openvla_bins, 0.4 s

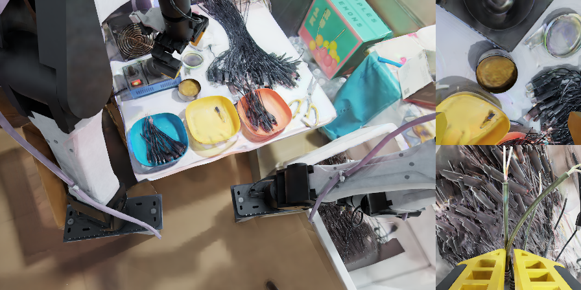R 401 145 721, 17 1 98, 98 6 -17, 5. L -83 -218 556, -3 28 96, 45 -85 27, 94. Camera 567, 8 -40 -92

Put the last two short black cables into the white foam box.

129 134 141 128 128 127 0 129 135 146 129 129 128 255
